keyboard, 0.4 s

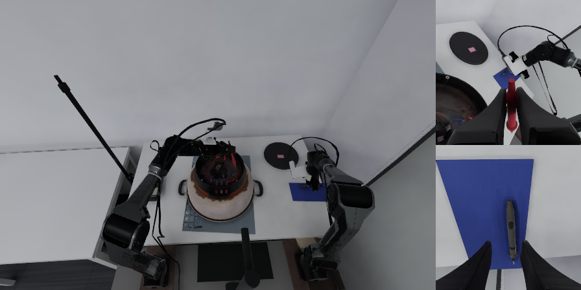R 425 828 463, 21 98 5, 5 -6 100, 30. L 34 549 450, 86 41 29, 50 -63 -59, 10. Camera 891, -2 76 65, 100 2 0

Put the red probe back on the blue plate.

R> a28 r50 s9 i9 e10 j8 L> x10
